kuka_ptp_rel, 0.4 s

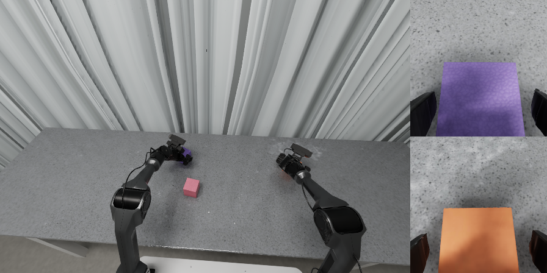R joints 5 111 -82 -50 46 80, 483 -361 46, 51 -46 -73, -65 -76 2, 95. L joints -5 118 -89 -37 34 49, 525 212 43, 56 -37 -74, -51 -86 4, 95. Camera -52 62 780, 70 4 -71, 5 -100 0

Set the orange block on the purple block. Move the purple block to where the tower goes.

R: PTP_REL {A1 -0.09, A2 0.05, A3 0.12, A4 0.11, A5 -0.18, A6 0.12}
R: GRIP(41.6)
L: PTP_REL {A1 0.04, A2 0.17, A3 -0.07, A4 -0.31, A5 0.07, A6 0.20}
L: GRIP(42.2)
